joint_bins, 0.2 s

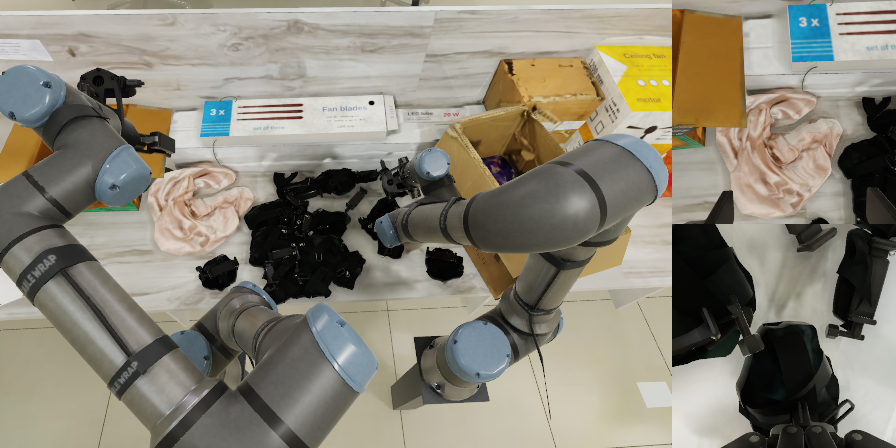R joints -64 -104 -134 -5 78 -85, 546 -243 54, 49 1 -87, 83 30 46, 0. L joints -44 -54 -111 -85 70 43, 376 366 402, 46 -1 -89, -1 -100 1, 88. Camera -150 11 1007, 50 -3 -87, -4 -100 2

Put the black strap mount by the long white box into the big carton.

128 132 129 123 128 128 0 128 128 128 128 128 128 255
